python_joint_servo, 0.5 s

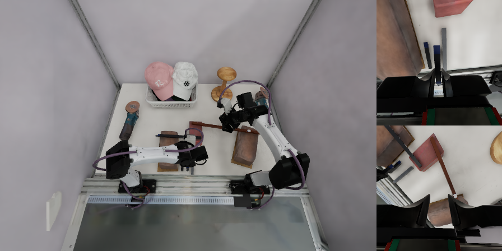R joints 15 78 71 -54 -24 -31, 284 -173 187, 33 50 -80, 81 -59 -4, 49. L joints -75 91 64 -53 -24 -69, 116 30 82, 43 -4 -90, -7 -100 1, 14. Camera -178 15 964, 51 2 -86, 1 -100 -1
right.servo_j([0.260, 1.364, 1.243, -0.937, -0.415, -0.547])
right.gripper.move(0.049)
left.servo_j([-1.308, 1.594, 1.109, -0.932, -0.411, -1.202])
left.gripper.move(0.014)

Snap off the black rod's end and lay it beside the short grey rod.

right.servo_j([0.148, 1.361, 1.244, -0.979, -0.329, -0.526])
right.gripper.move(0.050)
left.servo_j([-1.299, 1.641, 1.044, -0.831, -0.475, -1.239])
left.gripper.move(0.000)
